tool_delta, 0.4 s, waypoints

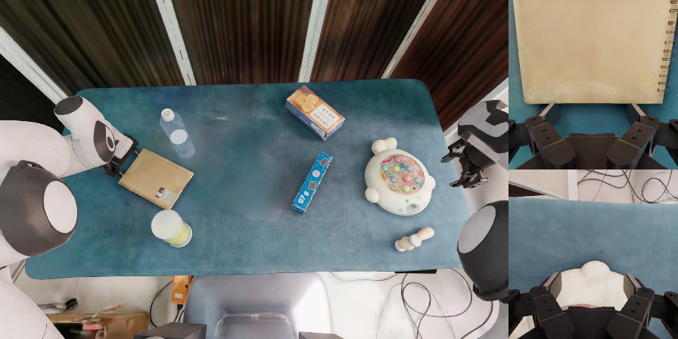R 589 782 338, -12 99 0, 5 0 -100, 72. L -459 860 413, 1 100 -1, -44 0 -90, 80. Camera 869, -2 91 41, 100 2 0

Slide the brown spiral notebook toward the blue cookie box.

R500500500500500500500 L563509495500499496501
